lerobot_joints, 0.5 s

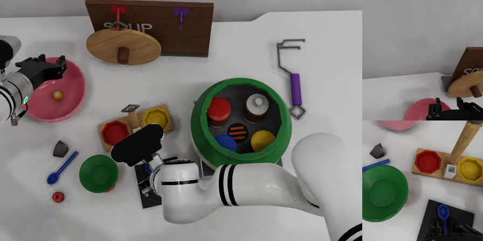R joints 72 121 -158 -62 -132 -55 -117, 309 55 24, 25 15 -96, 50 -86 0, 19. L joints -43 -67 153 83 148 20 107, 518 252 173, 68 -20 -71, -17 -98 11, 37. Camera 99 11 1040, 31 -1 -95, -4 -100 0
{"right_j1.pos": 72.3, "right_j2.pos": 121.1, "right_j3.pos": -158.4, "right_j4.pos": -62.2, "right_j5.pos": -131.6, "right_j6.pos": -55.4, "right_j7.pos": -117.4, "right_grip.pos": 30, "left_j1.pos": -43.1, "left_j2.pos": -67.0, "left_j3.pos": 153.2, "left_j4.pos": 82.9, "left_j5.pos": 148.1, "left_j6.pos": 20.0, "left_j7.pos": 106.6, "left_grip.pos": 59}

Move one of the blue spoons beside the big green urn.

{"right_j1.pos": 72.1, "right_j2.pos": 122.4, "right_j3.pos": -158.5, "right_j4.pos": -59.4, "right_j5.pos": -131.2, "right_j6.pos": -54.0, "right_j7.pos": -118.8, "right_grip.pos": 30, "left_j1.pos": -43.1, "left_j2.pos": -67.0, "left_j3.pos": 153.2, "left_j4.pos": 82.9, "left_j5.pos": 148.1, "left_j6.pos": 20.0, "left_j7.pos": 106.6, "left_grip.pos": 61}
